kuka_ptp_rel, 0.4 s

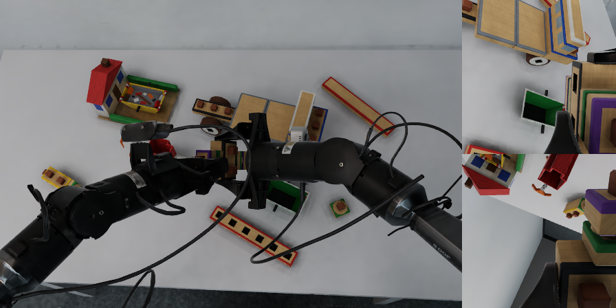R joints 40 88 -65 53 32 83, 272 44 229, 27 77 -57, -91 2 -41, 63. L joints -34 65 -47 -33 26 -6, 257 68 247, 51 -64 -57, -28 -76 59, 51. Camera 1 -6 849, 41 6 -91, 1 -100 -6

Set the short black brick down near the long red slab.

R: GRIP(21.8)
L: PTP_REL {A1 -0.60, A2 1.64, A3 0.17, A4 -1.51, A5 -1.81, A6 1.44}
L: GRIP(49.6)
